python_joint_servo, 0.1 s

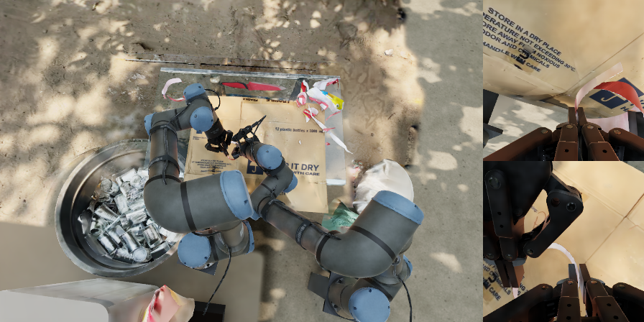R joints -25 -120 -105 -11 85 7, 451 282 100, 32 47 -82, 83 -56 0, 6. L joints -59 -101 -112 -90 78 -18, 401 325 101, -35 -45 -82, 79 -61 0, 3. Camera 53 148 1246, 28 9 -96, 29 -96 0
right.servo_j([-0.444, -2.091, -1.825, -0.191, 1.481, 0.116])
right.gripper.move(0.006)
left.servo_j([-1.029, -1.766, -1.948, -1.571, 1.363, -0.316])
left.gripper.move(0.003)

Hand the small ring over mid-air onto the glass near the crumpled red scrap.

right.gripper.move(0.003)
left.servo_j([-1.028, -1.763, -1.951, -1.570, 1.361, -0.317])
left.gripper.move(0.000)
